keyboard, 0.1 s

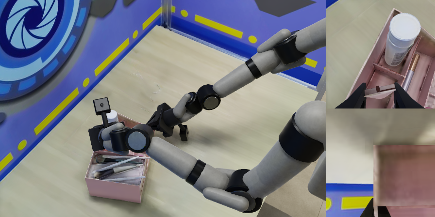R -39 1086 798, -76 64 12, -16 -1 -99, 2. L -160 974 693, -19 72 67, 96 0 28, 26. Camera 1133, 1 78 63, 100 -1 0

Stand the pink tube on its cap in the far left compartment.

R> x2 L> f5 x5
